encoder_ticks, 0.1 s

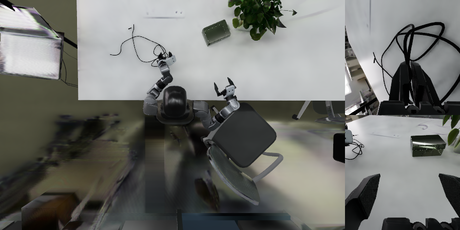R joints 23 -20 -69 -36 30 42 73, 164 -285 166, 89 35 -29, 35 -94 -3, 82. L joints -36 5 -35 0 103 64 -78, 348 95 64, 70 22 -67, -61 -29 -74, 4. Camera -4 17 1333, -3 0 -100, 0 -100 0
2311,1822,1267,1638,2388,2531,2876,82,1633,2102,1644,2044,3219,2779,1160,4

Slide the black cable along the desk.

2311,1822,1267,1638,2388,2531,2876,82,1632,2103,1646,2044,3215,2778,1161,41
